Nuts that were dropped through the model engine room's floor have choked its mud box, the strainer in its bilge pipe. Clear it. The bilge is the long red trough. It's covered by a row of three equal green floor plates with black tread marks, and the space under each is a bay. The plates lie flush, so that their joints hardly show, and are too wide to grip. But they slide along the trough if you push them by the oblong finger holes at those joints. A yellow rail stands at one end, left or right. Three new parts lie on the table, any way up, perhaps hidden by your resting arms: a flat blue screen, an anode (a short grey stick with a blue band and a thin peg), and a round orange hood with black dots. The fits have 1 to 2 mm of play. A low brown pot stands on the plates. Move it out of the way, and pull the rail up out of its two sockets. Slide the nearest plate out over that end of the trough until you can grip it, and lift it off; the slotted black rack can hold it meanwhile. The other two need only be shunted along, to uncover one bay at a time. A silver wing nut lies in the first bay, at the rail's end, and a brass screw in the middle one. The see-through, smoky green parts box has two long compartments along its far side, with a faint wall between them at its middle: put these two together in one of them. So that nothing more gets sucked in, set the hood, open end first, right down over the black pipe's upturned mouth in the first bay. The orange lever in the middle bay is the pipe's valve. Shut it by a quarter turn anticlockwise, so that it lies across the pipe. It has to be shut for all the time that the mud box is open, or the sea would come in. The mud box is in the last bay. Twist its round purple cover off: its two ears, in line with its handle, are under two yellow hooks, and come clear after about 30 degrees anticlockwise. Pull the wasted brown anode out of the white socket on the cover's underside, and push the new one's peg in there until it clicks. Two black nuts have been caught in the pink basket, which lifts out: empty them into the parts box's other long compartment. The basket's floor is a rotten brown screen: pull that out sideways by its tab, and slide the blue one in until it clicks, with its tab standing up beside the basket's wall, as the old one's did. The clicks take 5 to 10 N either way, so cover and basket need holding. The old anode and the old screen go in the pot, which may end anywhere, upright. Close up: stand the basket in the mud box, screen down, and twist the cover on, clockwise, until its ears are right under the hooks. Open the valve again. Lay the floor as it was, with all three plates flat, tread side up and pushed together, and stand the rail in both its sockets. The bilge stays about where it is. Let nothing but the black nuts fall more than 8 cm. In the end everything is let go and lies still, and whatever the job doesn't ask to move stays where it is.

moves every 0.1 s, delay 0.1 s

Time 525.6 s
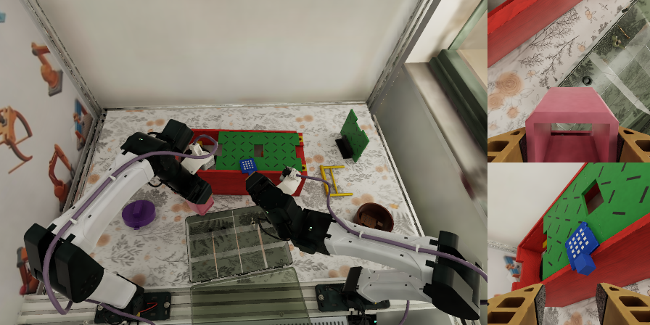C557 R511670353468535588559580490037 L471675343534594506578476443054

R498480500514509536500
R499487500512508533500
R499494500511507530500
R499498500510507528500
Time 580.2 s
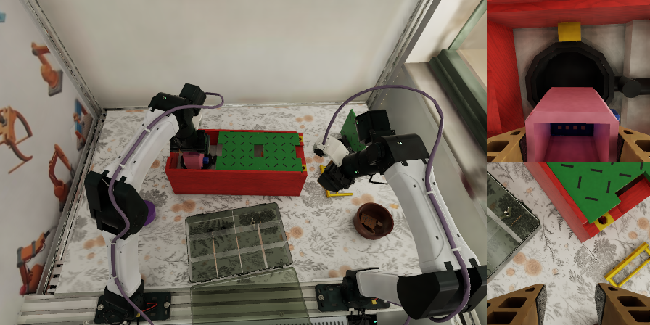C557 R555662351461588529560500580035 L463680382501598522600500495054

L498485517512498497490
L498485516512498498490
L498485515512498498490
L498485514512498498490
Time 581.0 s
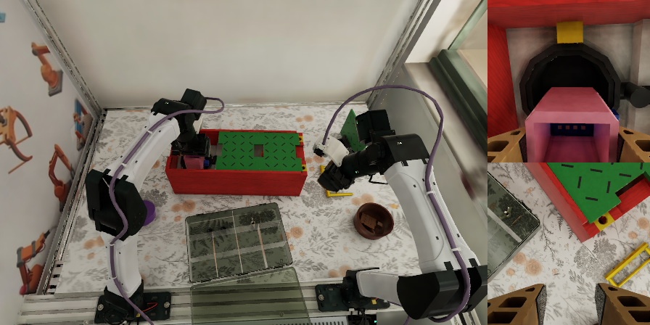C557 R555662351461588529560500580035 L463684383501597523600500495054

L497478513512498498490
L497478513511498498490
L497478513511498498490
L497478514511498498490
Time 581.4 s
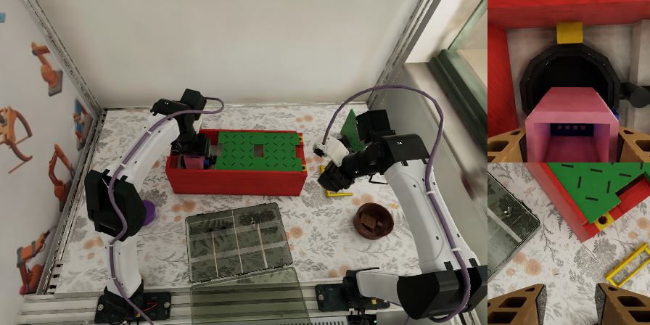C557 R555662351461588529560500580035 L463684383501597523600500495054

L498478514511498498490
L497478514511498498490
L498478514511498498490
L498478514511498498490
L497478514511498498490
L497478514511498498490
L498478514511498498490
L498478514511498498490
L497478514511498498490
L497478514511498498490
L498478514511498498490
L498478514511498498490
L497478514511498498490
L500500500500500500490
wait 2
L500498503
L501498504
L501498504
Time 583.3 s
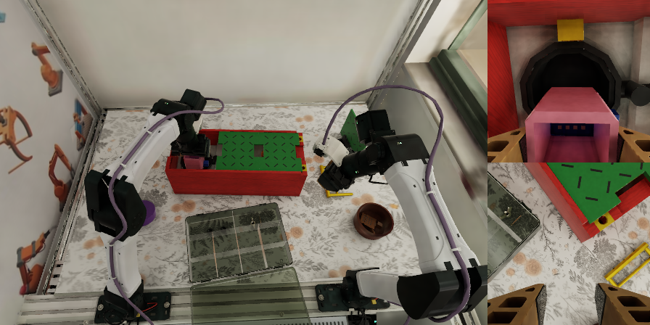C557 R555662351461588529560500580035 L463684382501597522600500495054

L501498504
L501497504
L501496505
L501493505503499499490
L501489506504499499490
L500485510507499498490
L500481513509498498490
L500479516512498497490
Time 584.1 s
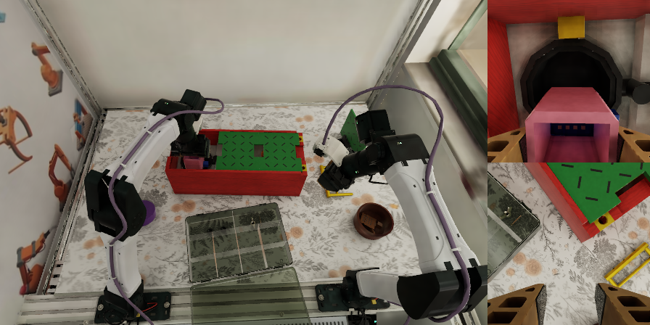C557 R555662351461588529560500580035 L462684382501598522600500495054

L499478517513498497490
L498478518514498497490
L498477518514497497490
L497477516513497497490
L497477515512497498490
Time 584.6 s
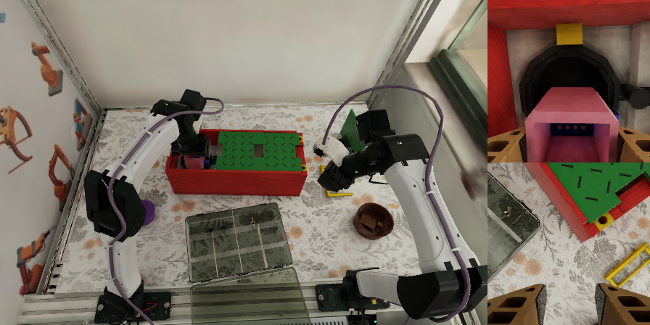C557 R555662351461588528560500580035 L463684383502597524600499495054

L496478513511498498490
L496479513511498498490
L496479513511498498490
L496479512511498498490
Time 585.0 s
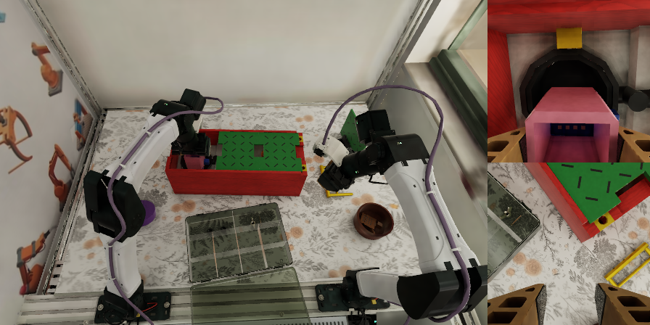C557 R555662351461588528560500580035 L463684384502597525600499495054

L497478512511498498490
L497478512511498498490
L497478513511498498490
L497478513510498498490
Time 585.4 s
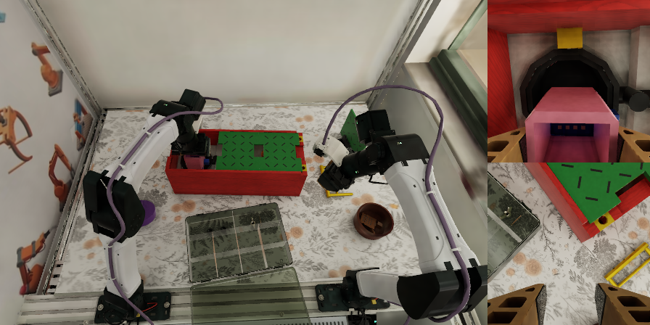C557 R555662351461588528560500580035 L463684384502597526600499495054

L497478512510498498490
L497478512510498498490
L497478512510498499490
L497478512510498499490
L497478512510498498490
L496478512510498498490
L497479512510498498490
L497478512510498498490
L497478512510498498490
L500500500500500500490
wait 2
L500498502
L500498503
L501498503
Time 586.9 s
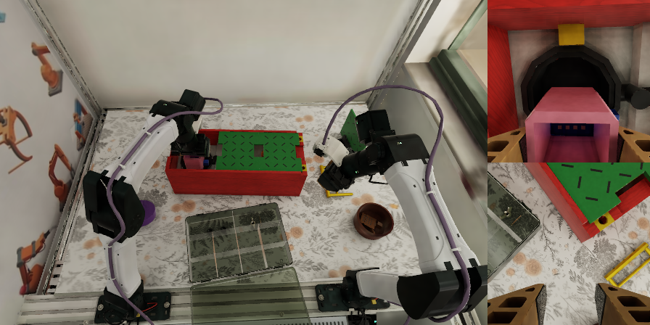C557 R555662351461588528560500580035 L462684383502597524600499495054

L501498502
L501499501500500500490
L500500500
hold
L501499502
L501499502
L501499503
L500499503
L500499503
L501499503
L501499503
L501499503
L501499503
L501499502
L501499502
L500499502
L500499502
L500495502502500499490
L500492501
L499483500505500498490
L499474499507500497490
L499465498510500496490
L498457496512500495490
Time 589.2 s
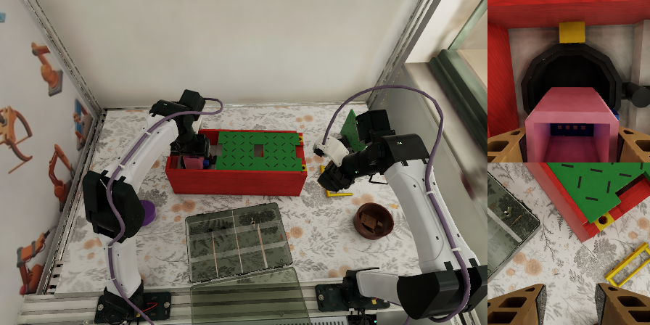C557 R555662351461588528560500580035 L462683382502597525600499495054

L498458496511500495490
L498464498510500496490
L499476500507500497490
L500482501505500498490
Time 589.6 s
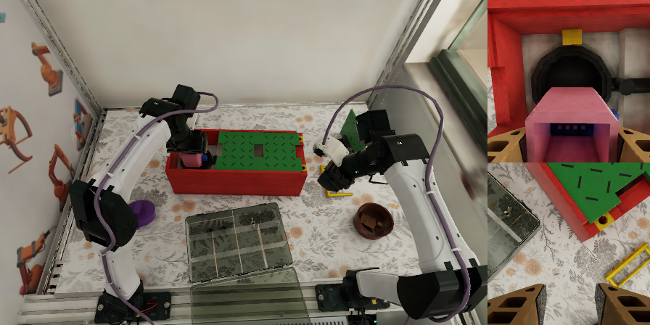C557 R555662351461588528560500580035 L462675381504595531600497495054

L499487508506499499490
L499490514507498499490
L499492518508498499490
L500491517508498499490
L500491517508498499490
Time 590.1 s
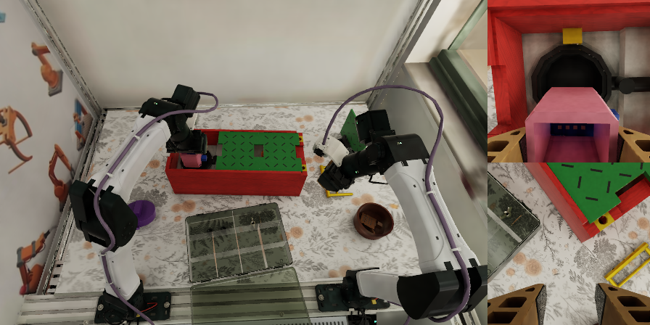C557 R555662351461588528560500580035 L462675381504595531600497495054

L500496517506498500490
L500500517505498500490
L500502517505498501490
L500500517505498500490
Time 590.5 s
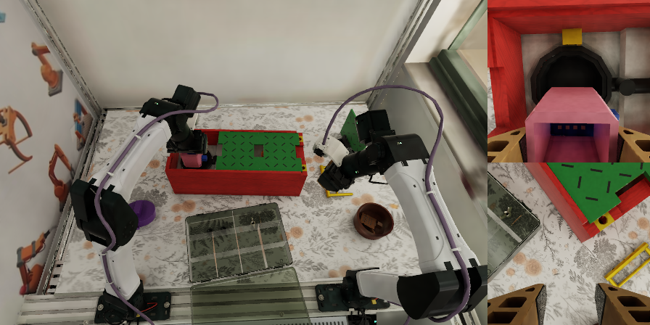C557 R555662351461588528560500580035 L462677381504595530600498495054

L500499517506498500490
L500500517505498500490
L500502517505498501490
L500503517504498501490
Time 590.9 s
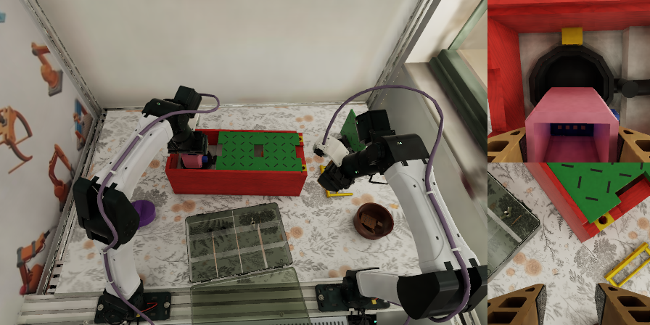C557 R555662351461588528560500580035 L462678382503596529600498495054

L500500517505498500490
L500496516506498500490
L500493516507498500490
L500492516507498500490
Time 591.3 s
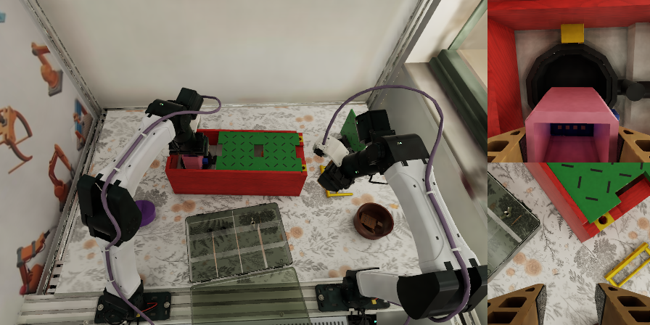C557 R555662351461588528560500580035 L462680382503596527600499495054

L500492516507498500490
L500492516507498500490
L500492516507498500490
L500492516507498500490
L500493514507498499490
L500495510505499499490
L499497506503499499490
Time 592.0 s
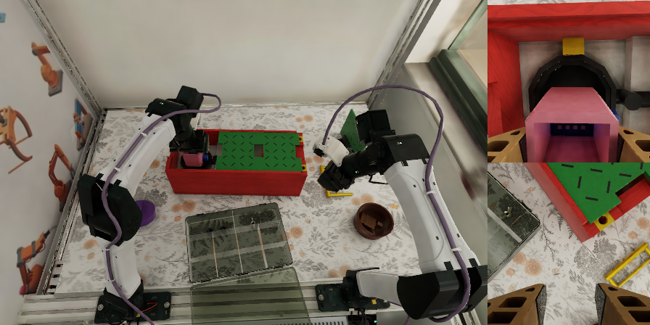C557 R555662351461588528560500580035 L462679385502595531600499496054

L499498503
L498498503
L498498502
L498498502
L498498502
L499498502
L498498502
L499498502
L499498501
L499498501
L499498501
L499498501
L499498501
L499498501
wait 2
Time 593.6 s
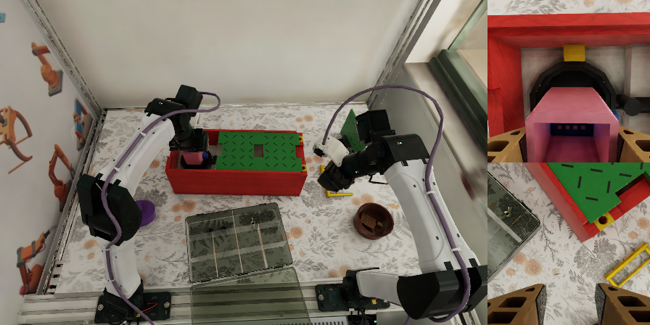C557 R555662351461588528560500580035 L462679386502595533600499497054

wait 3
L500502500499500501490
L500506501
L501508502
L501510502498500501490
L501513502497500501490
L501516501496500501490
L501515501496500501490
L501512501497500501490
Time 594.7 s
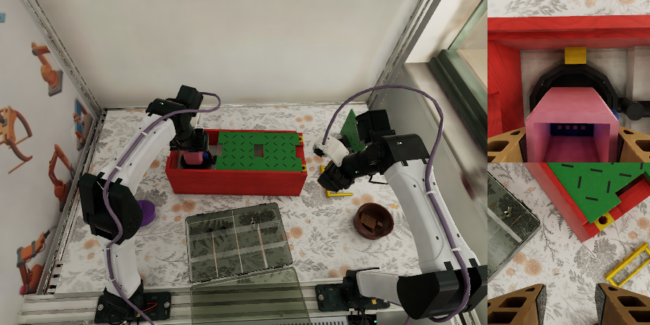C557 R555662351461588528560500580035 L462681386502595532600499497054

L501509500
L501507500
L501507500
L501507500
L501507500
L501507500
L501507500
L501506500
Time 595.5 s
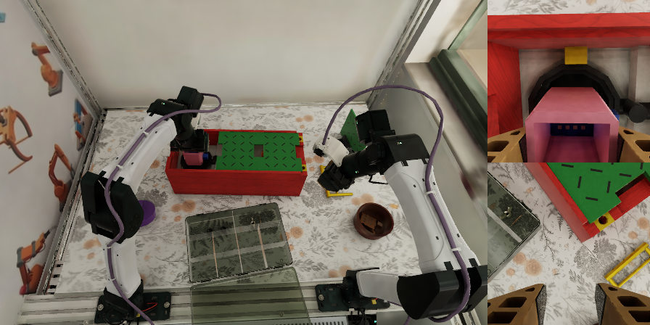C557 R555662351461588528560500580035 L462682387501595531600499497054

L501504500
hold
hold
hold
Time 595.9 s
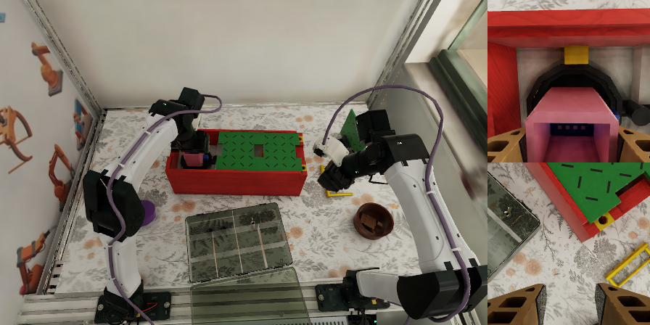C557 R555662351461588528560500580035 L462683387501595530600500497054

L500501500
L500502500
L500506500498501500490
L500509500
L501508500497501501490
L500509500
L500509499497501501490
L500506498
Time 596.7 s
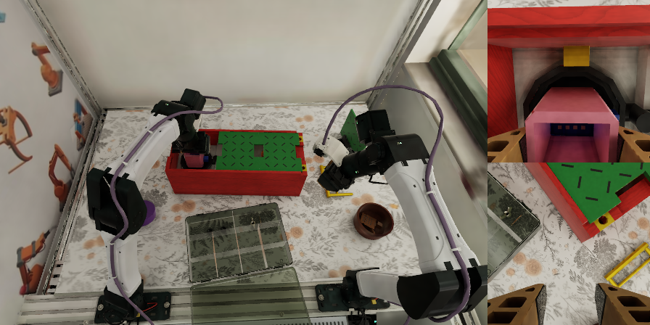C557 R555662351461588528560500580035 L462686387500596528600501497054

L500506498
L500506498
L500505498
L500504498
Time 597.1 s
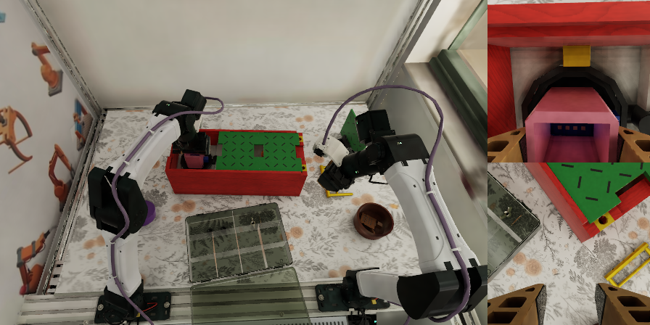C557 R555662351461588528560500580035 L462687387500596527600501497054

L500504498
L500504498
L500504498
L500504498
L500504498
L500504498
L500504498
L500504498
L500504498
L500504498
L500504498
L500504498
L500504498
L500504498
L500504498
L499503498
L498503498
L496502498
L493502499
L492501499
L491500498
L493499498
L492498498
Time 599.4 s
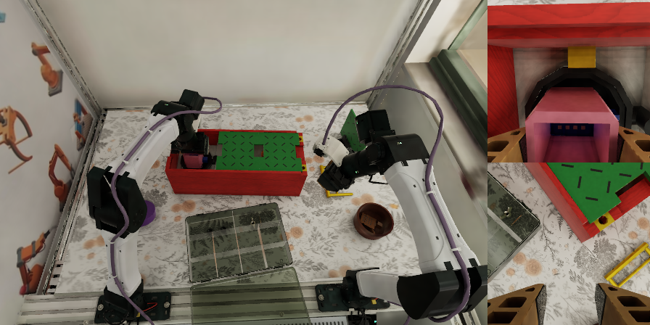C557 R555662351461588528560500580035 L461687387500596527600500497054

L493501498
L493504498
L493503499
L494502499
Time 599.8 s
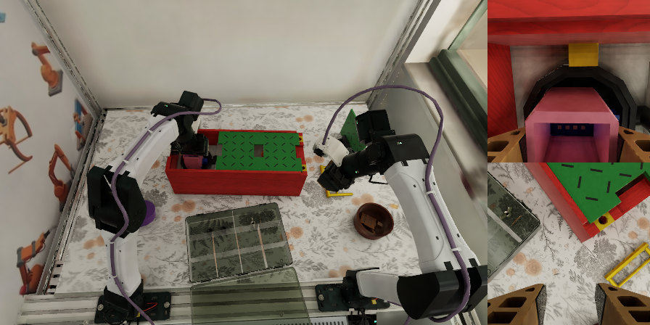C557 R555662351461588528560500580035 L461689387501597525600500497054

L494502499
L494503499
L494500499
L494497499
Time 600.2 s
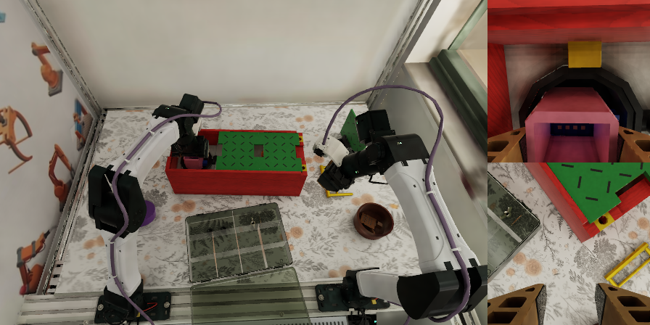C557 R555662351461588528560500580035 L461692387501597525600500497054

L494495499
L493494499
L494494499
L494494499
L494494499
L494494499
L494494499
L494494499
L494494499
L494493499
